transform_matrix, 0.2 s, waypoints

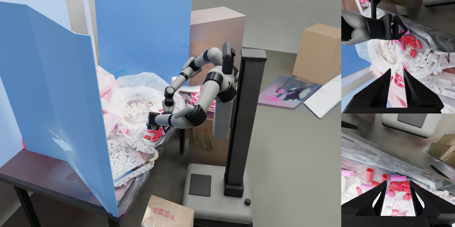R 341 -49 43, 14 3 -99, -22 98 0, 55. L 393 81 178, 20 -73 -66, 0 67 -74, 30. Camera 78 1514 1246, 12 -82 -56, -99 -14 0
right matrix: -0.966 -0.221 0.135 0.341 -0.218 0.975 0.033 -0.049 -0.139 0.002 -0.990 0.043; gripper: 0.055
left matrix: -0.979 -0.004 0.202 0.393 -0.152 0.671 -0.725 0.081 -0.133 -0.741 -0.658 0.178; gripper: 0.030

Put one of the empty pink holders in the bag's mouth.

right matrix: -0.966 -0.217 0.141 0.342 -0.214 0.976 0.037 -0.047 -0.146 0.006 -0.989 0.043; gripper: 0.056
left matrix: -0.979 -0.004 0.202 0.393 -0.152 0.672 -0.725 0.081 -0.133 -0.740 -0.659 0.178
